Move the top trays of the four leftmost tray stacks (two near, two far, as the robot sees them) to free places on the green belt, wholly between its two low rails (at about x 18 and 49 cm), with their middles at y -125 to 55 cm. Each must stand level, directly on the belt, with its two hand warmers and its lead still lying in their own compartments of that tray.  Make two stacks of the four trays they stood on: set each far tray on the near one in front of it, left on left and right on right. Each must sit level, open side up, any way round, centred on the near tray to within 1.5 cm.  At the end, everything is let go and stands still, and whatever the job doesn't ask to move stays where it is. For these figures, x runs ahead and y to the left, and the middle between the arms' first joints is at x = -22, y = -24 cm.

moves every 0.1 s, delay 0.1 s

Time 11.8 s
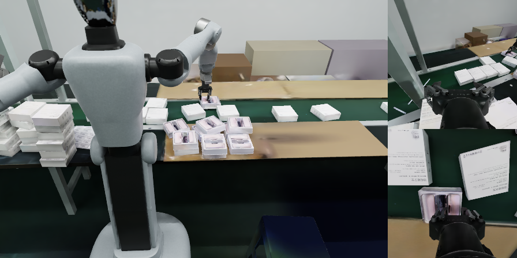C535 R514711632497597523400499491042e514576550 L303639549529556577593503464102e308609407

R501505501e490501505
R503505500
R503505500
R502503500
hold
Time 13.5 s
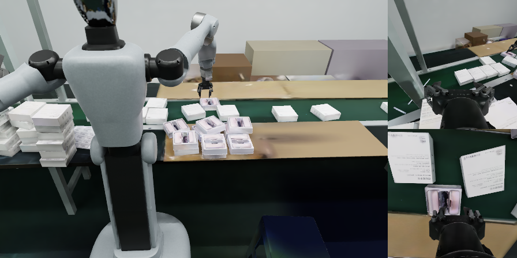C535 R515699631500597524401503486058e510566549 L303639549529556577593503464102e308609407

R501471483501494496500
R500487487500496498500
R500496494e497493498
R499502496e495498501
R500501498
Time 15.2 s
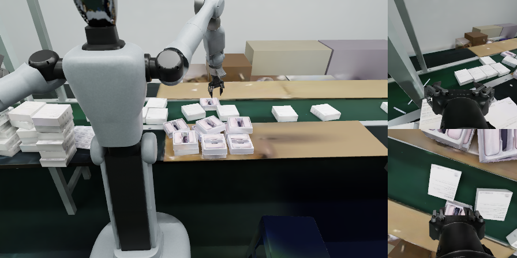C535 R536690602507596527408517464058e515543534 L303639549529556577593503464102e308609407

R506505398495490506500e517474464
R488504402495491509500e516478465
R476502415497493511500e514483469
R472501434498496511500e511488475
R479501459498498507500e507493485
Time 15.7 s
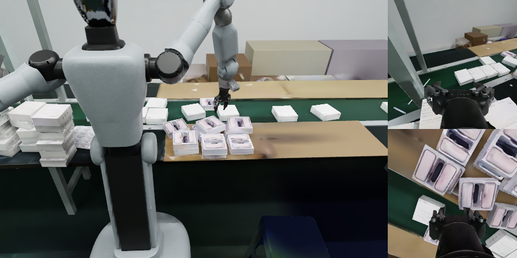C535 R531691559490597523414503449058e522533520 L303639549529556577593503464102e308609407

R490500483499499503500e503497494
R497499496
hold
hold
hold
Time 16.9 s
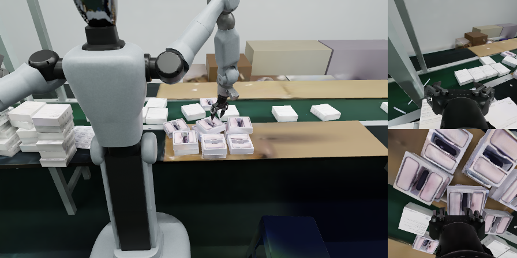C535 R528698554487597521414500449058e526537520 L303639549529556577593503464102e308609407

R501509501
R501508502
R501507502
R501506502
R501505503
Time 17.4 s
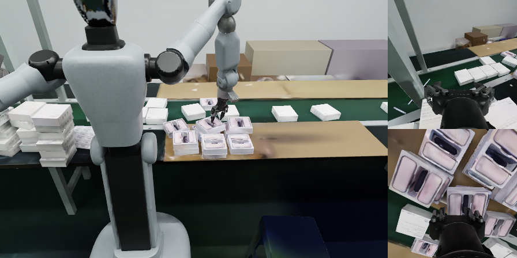C535 R528701554487597521414500449058e528540521 L303639549529556577593503464102e308609407

R500505503
R500505502
R501503502
R501501502
R501500503
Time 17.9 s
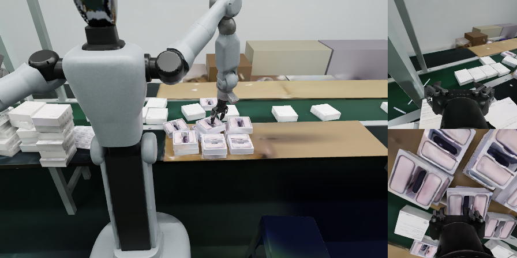C535 R528703554487597521414500449058e528542522 L303639549529556577593503464102e308609407

R500500502
R500500502
R500500502
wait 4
R501500500500500500460
R501500500500500500460
R500500500500500500460
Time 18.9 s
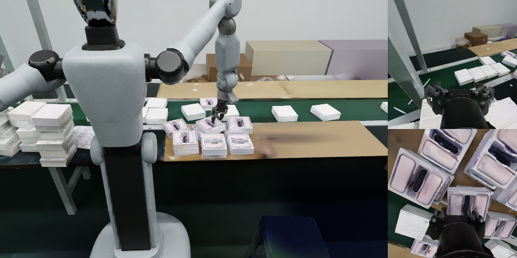C535 R528703555487597522414500449040e528541522 L303639549529556577593503464102e308609407

R499499499500500500461
R500489499500500500461
R500479500500500500460
R507468504500506500490
R513464507500511500490
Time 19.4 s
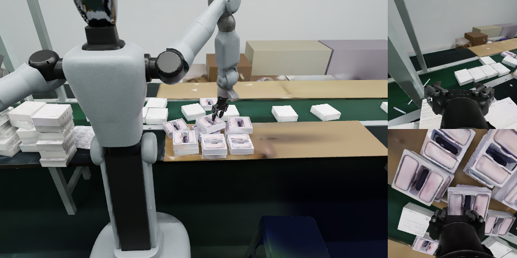C535 R529696555487597522413499451042e527537519 L303639549529556577593503464102e308609407

R519473511500515500490
R522485513500518500490
R524494514500519500490
R525497515500518499490
R524498515500518499490
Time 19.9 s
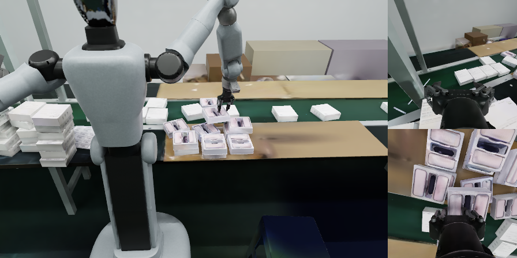C535 R539689560494597524402499481042e526533514 L303639549529556577593503464102e308609407

R524499516500519500490
R524500515500519500490
R524499516500518500490
R523499515500518500490
R524499516501518500490
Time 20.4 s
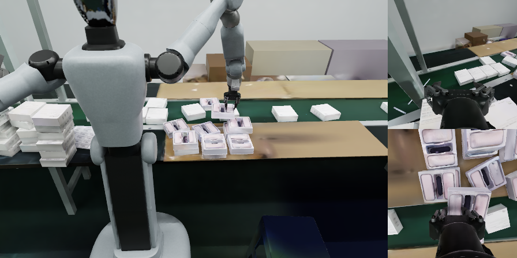C535 R550689567502597524401499516042e529536514 L303639549529556577593503464102e308609407

R524499515500518500490
R524499515500519500490
R524498516500519499490
R524499516500518500490
R524499516500518500490
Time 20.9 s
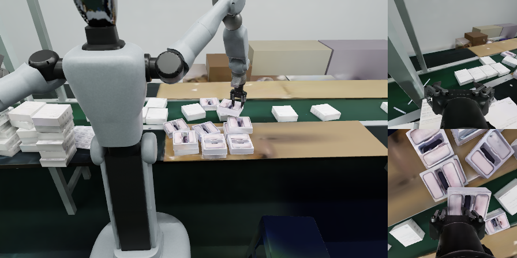C535 R561689574510597521412498548042e531540517 L303639549529556577593503464102e308609407

R525499516500519499490
R524499516500518500490
R524500516500518500490
R526502516501519499490
R524504516501518499490
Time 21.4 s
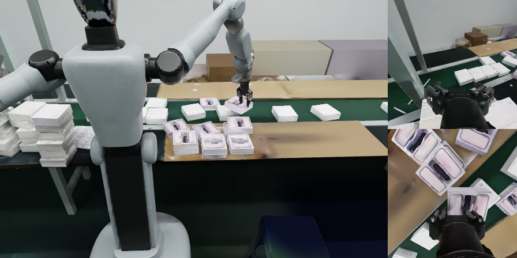C535 R573690581516597516434499575042e532547522 L303639549529556577593503464102e308609407

R524507515500518500490
R525508516500518500490
R526510517500518499490
R525512516500519499490
R524514516501518499490
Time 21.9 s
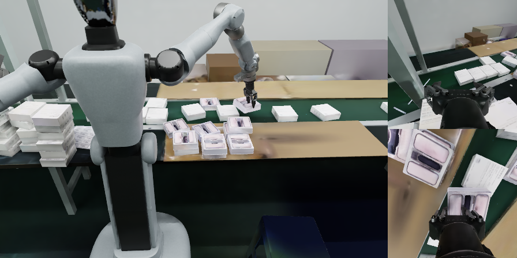C535 R585695588520598509463499593042e533558528 L303639549529556577593503464102e308609407

R524514515501517499490
R517519511501511499490
R511522508501505499490
R504516503
R503512502
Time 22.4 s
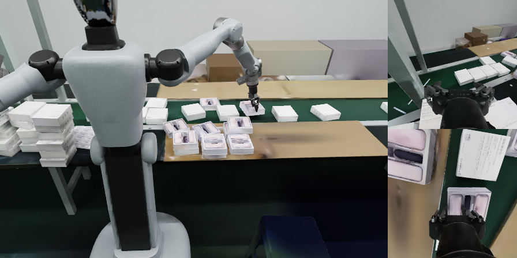C535 R592704591522597505480499598042e534571534 L303639549529556577593503464102e308609407

R501512503
R501513502
R501510503
R500506504
R499504503
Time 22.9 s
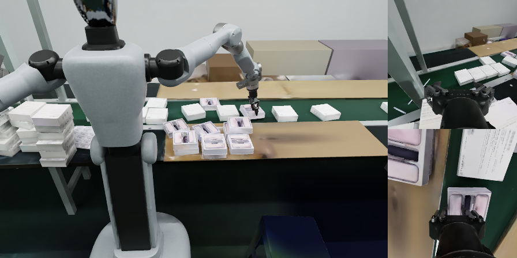C535 R592710591522597505480499598042e534576535 L303639549529556577593503464102e308609407

R500504503
R500504504
R500504504
R499504504
R500504503
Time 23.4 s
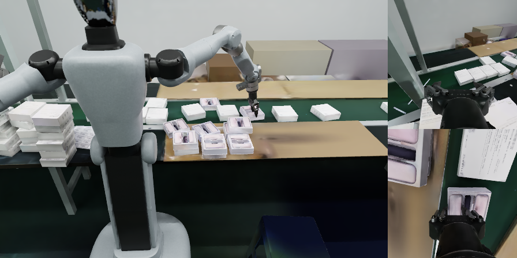C535 R592712591522597505480499598042e534578536 L303639549529556577593503464102e308609407

R500502503
R500500503
R499499504
R499499504
R500498503
R500498503
R500499503
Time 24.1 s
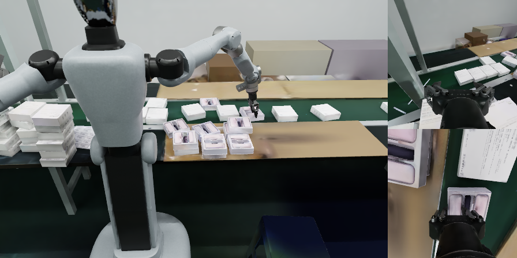C535 R592713592522597506480499598042e534579536 L303639549529556577593503464102e308609407

hold
hold
hold
hold
R500500500500500500517
R500499500500500500517
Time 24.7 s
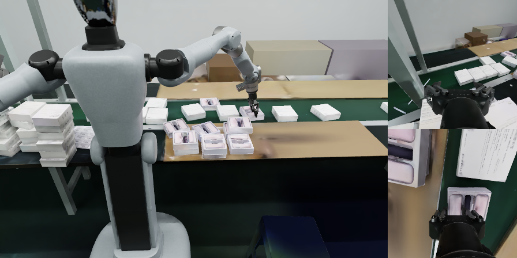C535 R592713592522597506480499598043e534579536 L303639549529556577593503464102e308609407

R500499500500500500515
R500498499500500500506
R500488499
R500477498
R492468489499501502500
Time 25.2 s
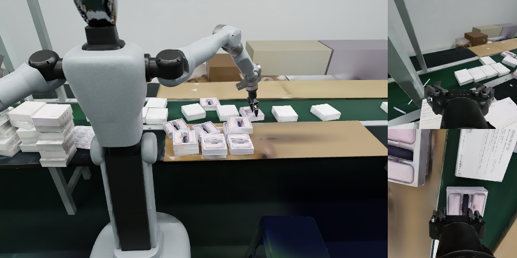C535 R592708593523597507480498598058e534573533 L303639549529556577593503464102e308609407

R483464479499501503500
R475466471500500504500
R470469466499500505500
R467471464499501506500
R468469465499500505500
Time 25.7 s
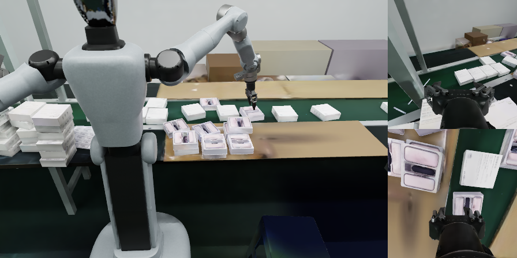C535 R581691582517598507481496598058e536553521 L303639549529556577593503464102e308609407

R469470465499500505500
R468470465499500505500
R469470466500500505500
R470470466500500504500
R475476471499500504500
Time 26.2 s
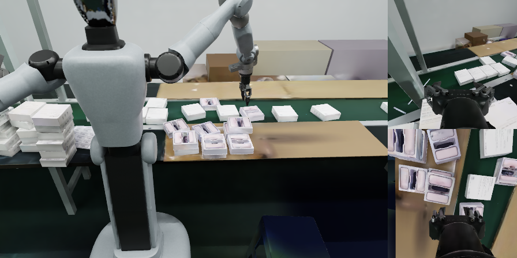C535 R566675567509599507481494598058e535537506 L303639549529556577593503464102e308609407

R480481478499500503500
R489491487
R495497493
R498501495
R499501496
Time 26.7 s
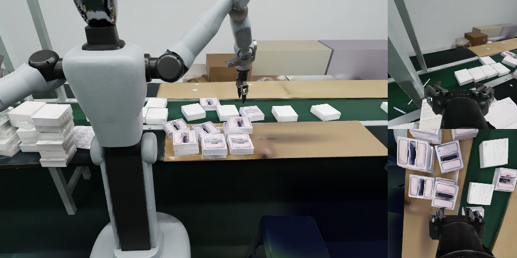C535 R561670562507599507481494598058e532530499 L303639549529556577593503464102e308609407

R499501496
R499501497
R499501498
hold
hold
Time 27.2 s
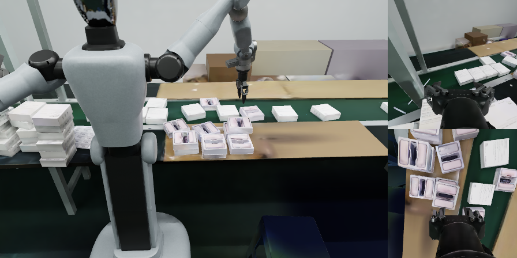C535 R561670561507600507481495598058e531530500 L303639549529556577593503464102e308609407

R494503499e498499502
R480508499501501502500e490495510
R462517498502502503500e479491521
R448525490501503502500e469489532
R440532478499504501500e460490540
R438535465498505499500e452494546
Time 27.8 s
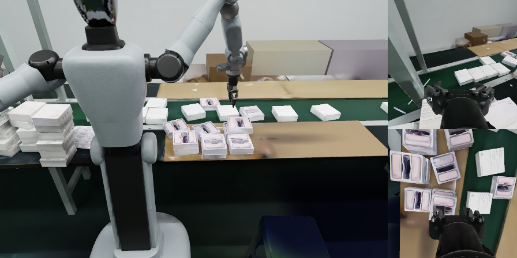C535 R542679560504599510487490599058e520527511 L303639549529556577593503464102e308609407

R444535451497505496500e447499548
R454532438496505494500e445506548
R467525430495504492500e446512545
R480516428494503490500e449516539
R489507434494501489500e456517532
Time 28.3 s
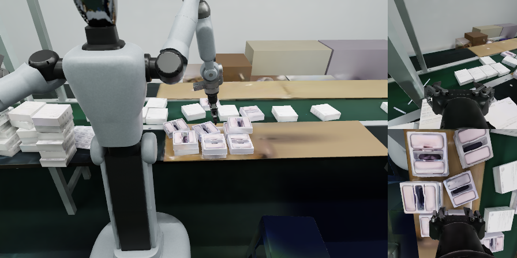C535 R522692534516598506497494600058e497529531 L303639549529556577593503464102e308609407

R495501448494500491500e466515523
R497499467496499494500e479510513
R499499487499499497500e491505506
R499500497
hold
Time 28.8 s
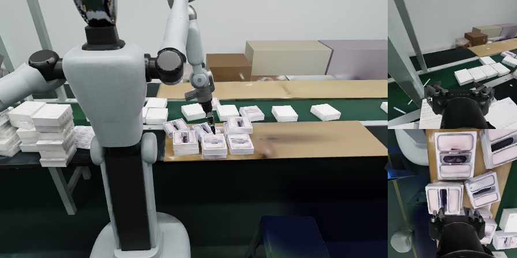C535 R521692520526597501496500600058e487534540 L303639549529556577593503464102e308609407

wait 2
R500510501
R500518502
R500520501e535515504
R500512501e537505494
R498510501
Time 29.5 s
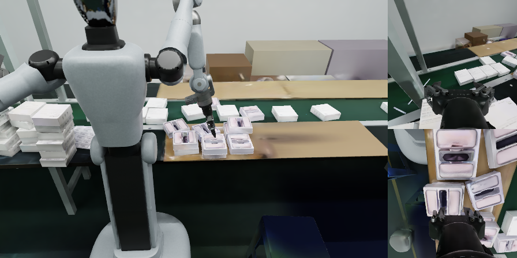C535 R521698519526597501496500600058e493539542 L303639549529556577593503464102e308609407

R499509503
R500510502e518508499
R500508502e519506497
R499507501
R500506501
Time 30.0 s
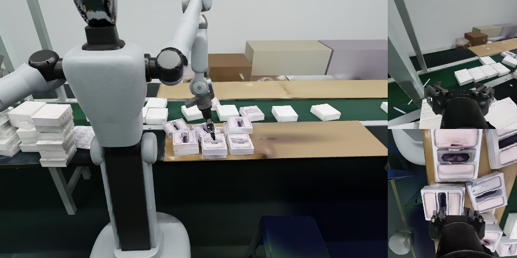C535 R521702520526597501496500600058e502542541 L303639549529556577593503464102e308609407

R501505502
R500505502
R500505502e509505499
R500504501e508503498
R500502501
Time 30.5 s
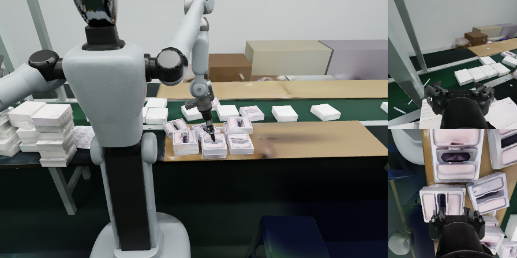C535 R521704520526597501496500600058e504544542 L303639549529556577593503464102e308609407

hold
hold
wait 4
R500500500500500500460
R500500500500500500460
R500499500500500500460
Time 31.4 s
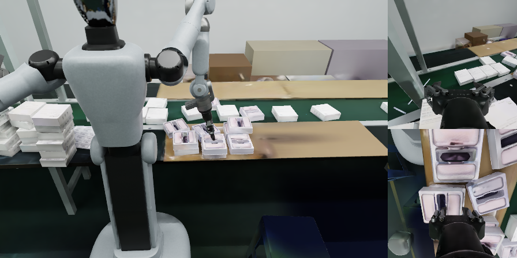C535 R521704520526597502496499600040e504543541 L303639549529556577593503464102e308609407

R500499499499500500461
R500488500500500500461
R500478502500500500460
R503467509500497500490
R506462518500493500490e484455466
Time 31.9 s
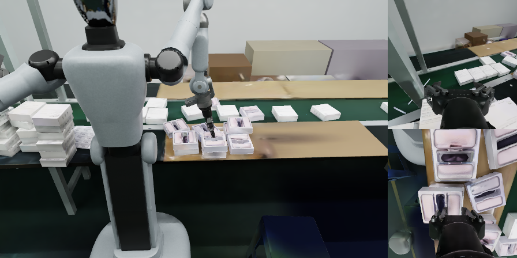C535 R520697521525597501494501600042e502537538 L303639549529556577593503464102e308609407

R510473529501490499490e492469473
R510488536501489499490
R510495536501489499490
R511497537501488500490e504498496
R511499536500487500490e509500496
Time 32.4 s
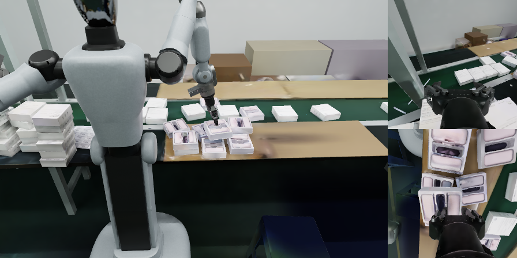C535 R525690535525597505474501596042e497528531 L303639549529556577593503464102e308609407

R510499540501488500490
R506499526501493500490
R507499524500492499490
R508500529499489499490e508503500
R511499539500487499490e511504500
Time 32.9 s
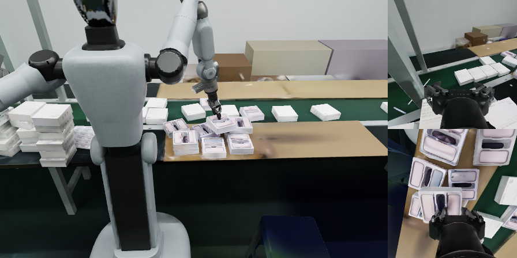C535 R529690550524597509456502590042e499529531 L303639549529556577593503464102e308609407

R506499526501493501490
R507499525501493500490
R508500529500489500490
R512499539501487499490
R508499526501493499490e507504501
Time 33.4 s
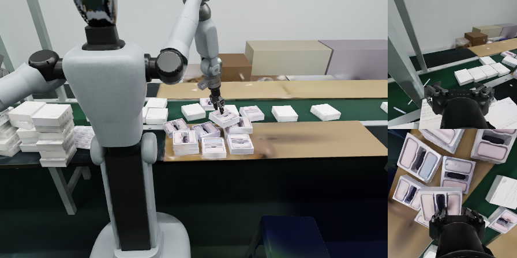C535 R533690564521597514440501580042e501531533 L303639549529556577593503464102e308609407

R507499525500493499490e509505500
R507499531500489500490
R511498541501487500490
R507499525501493500490
R507499525501493500490
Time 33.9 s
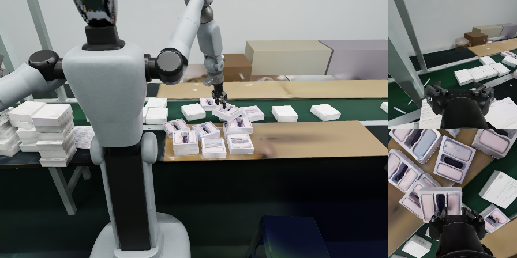C535 R537690577519597517428502570042e503535535 L303639549529556577593503464102e308609407

R507500530500489500490
R511498540500487499490
R507498526501492499490
R507498526501492500490
R508500530500489500490
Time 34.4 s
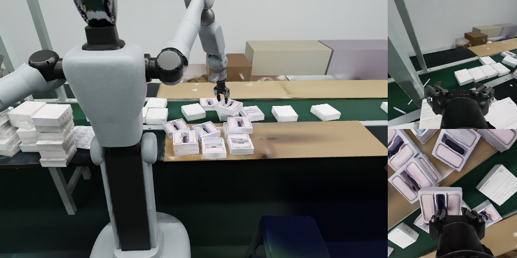C535 R540690589515597519417502555042e504539538 L303639549529556577593503464102e308609407

R512499540501488499490
R507498526501493500490
R507498526501492500490
R508499531500489500490
R511499540500488499490
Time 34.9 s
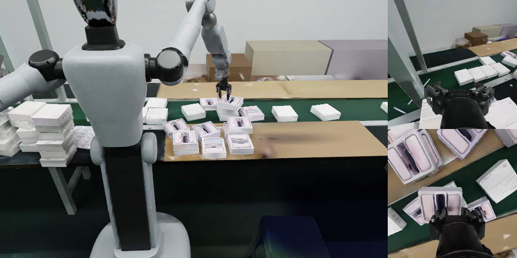C535 R544690603511597522408502539042e505545542 L303639549529556577593503464102e308609407

R508498526501493499490
R507500526501492500490
R508503530500489500490
R511503539501488499490
R507501527501492499490
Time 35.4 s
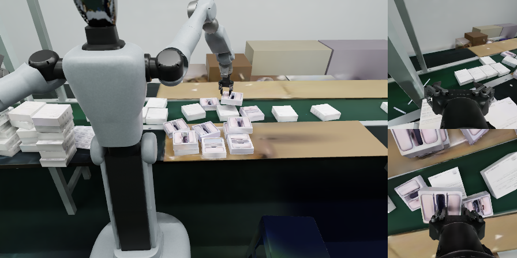C535 R548692617508597523402503521042e507555547 L303639549529556577593503464102e308609407

R507504525501493500490
R507508527500491500490
R509508529501491499490
R508506525501493499490
R506503517501495500490
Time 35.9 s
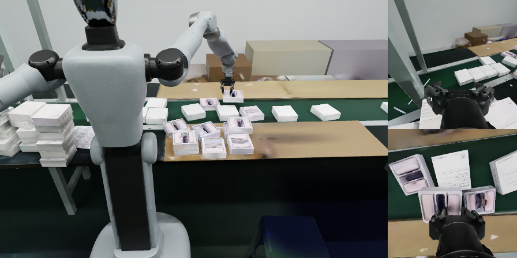C535 R552695628504597525400503507042e508567551 L303639549529556577593503464102e308609407

R504503514501496500490
R504503512500496500490e496517506
R503503511500497500490e495517506
R505502509500497498490
R503501508
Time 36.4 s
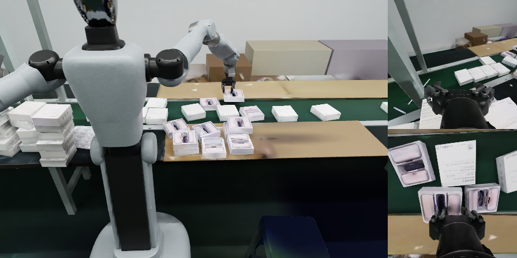C535 R553698633503597525400502501042e508575553 L303639549529556577593503464102e308609407

R502500507500498500490
R502500506
R503500506501498499490
R502501506
R501500505
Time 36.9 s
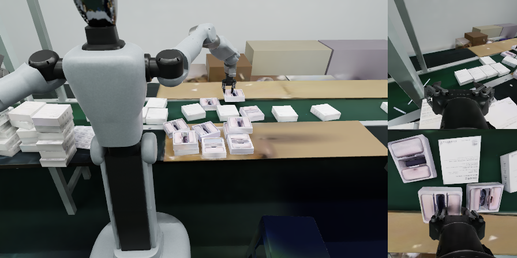C535 R554699635502597525400503498042e508579554 L303639549529556577593503464102e308609407

R500499503
R500499502
R500499502
R500498502
R500498501
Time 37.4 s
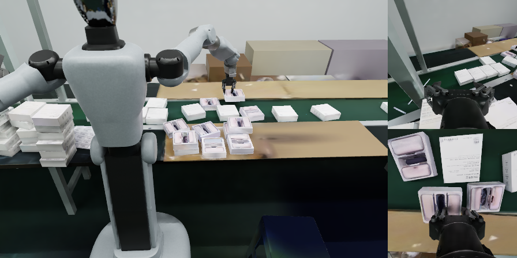C535 R554699636503597525400503498042e508580554 L303639549529556577593503464102e308609407

hold
hold
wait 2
R500511500
R500521500
R500520499
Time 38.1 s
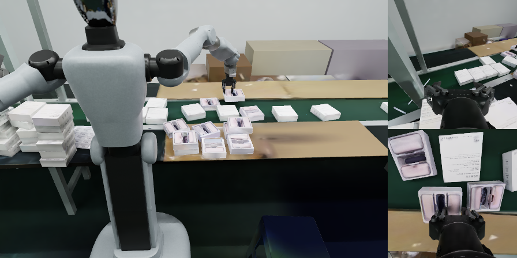C535 R554702636502597526400503498042e509582554 L303639549529556577593503464102e308609407

R501516498
R501513499
R501514497
R501511498
R501509501
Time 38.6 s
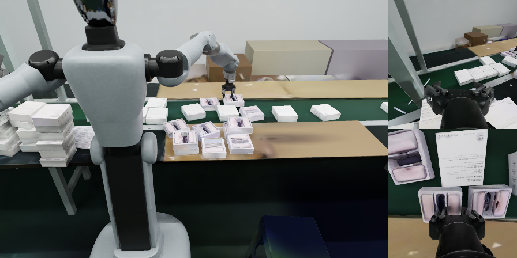C535 R554709635502597525400503498042e509588554 L303639549529556577593503464102e308609407

R500508501
R501507500
R501506501
R501505501
R500506501
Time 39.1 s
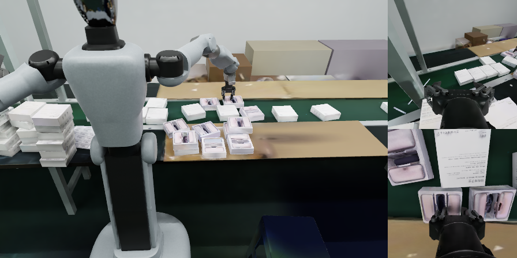C535 R554712635502597525400503498042e509591554 L303639549529556577593503464102e308609407

R501505500
R501504500
hold
hold
hold
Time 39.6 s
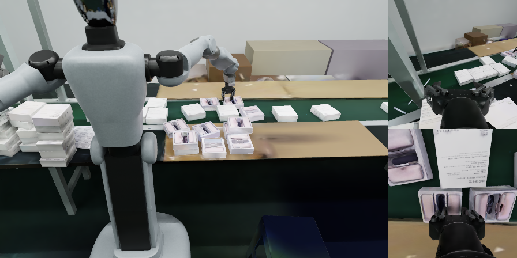C535 R554713635502597526400503498042e509592554 L303639549529556577593503464102e308609407

hold
R500500500500501500517
R500500500500501500517
R500499500500500500515
R500499499499500500505
R500489499
R500479500
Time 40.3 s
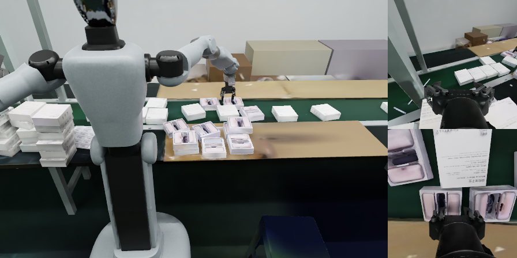C535 R554712635503597525400503499058e509589554 L303639549529556577593503464102e308609407

R494469492499503501500
R488466482497506502500
R483468473495509503500
R480472468494510503500
R482479471495509503500
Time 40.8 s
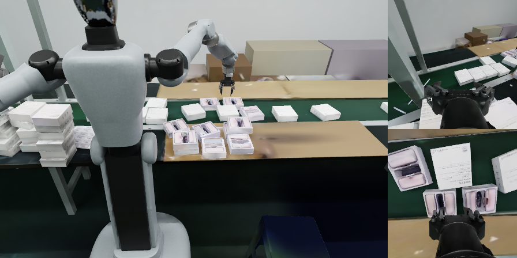C535 R549696628502598520400500510058e506572553 L303639549529556577593503464102e308609407

R486484477496507502500e486472497
R494493485497504501500e488487500
R499498492
R501501496
R500501498
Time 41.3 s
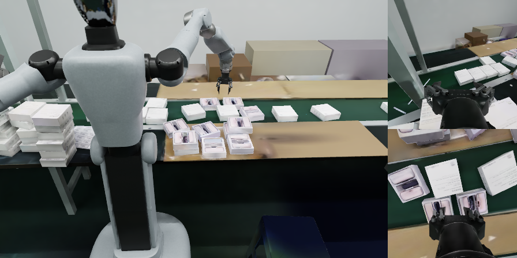C535 R545692622501599517401499516058e503562552 L303639549529556577593503464102e308609407

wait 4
R498502496e500498499
R493506489499502501500e501495498
R485510479497504502500e503491496
R474515468495505504500e505487493
R463518456493506505500e506483491
